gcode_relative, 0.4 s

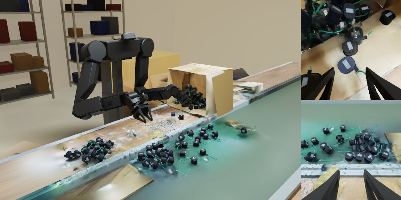R 466 -165 126, 85 0 -53, 0 -100 1, 41. L 344 323 53, 36 60 -71, 86 -51 1, 54. Camera 1408 -997 700, -70 63 -34, 67 74 0

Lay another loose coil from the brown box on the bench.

T1 G91 G1 X0.0 Y0.0 Z0.0 A0.0 B0.0 C0.0 S42.2
T2 G91 G1 X4.3 Y5.2 Z-10.0 A0.2 B0.1 C-0.2 S55.2
